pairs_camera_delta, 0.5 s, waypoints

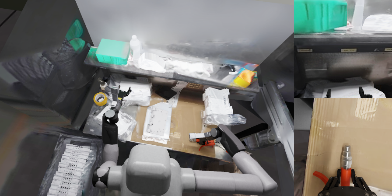R 400 330 1187, -19 44 88, 2 -89 45, 25. L -163 -75 1105, 21 -73 66, 98 18 -11, 70. Camera 1232, 0 -43 -90

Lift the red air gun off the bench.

R: position x=-20 y=-28 z=-44 rotation rx=+0.5 ry=-1.1 rz=+7.7 grip=-25 | L: position x=+0 y=+0 z=+0 rotation rx=+0.0 ry=+0.2 rz=-0.1
